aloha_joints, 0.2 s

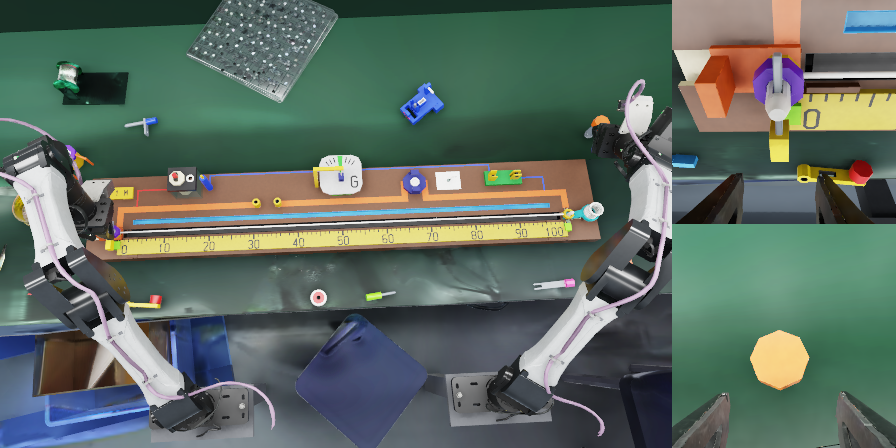R joints -34 140 114 -22 -18 -19, 547 -613 89, 70 -10 -71, -13 -99 0, 52. L joints 26 138 127 -94 -7 27, 357 507 102, -28 0 -96, -2 -100 1, 33. Camera 81 24 1084, 27 -1 -96, -5 -100 0
[0.454, 2.408, 2.223, -1.641, -0.120, 0.465, 0.37, -0.593, 2.439, 1.987, -0.390, -0.316, -0.335, 0.58]

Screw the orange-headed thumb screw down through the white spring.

[0.454, 2.408, 2.223, -1.641, -0.120, 0.465, 0.37, -0.591, 2.434, 1.985, -0.389, -0.310, -0.330, 0.59]
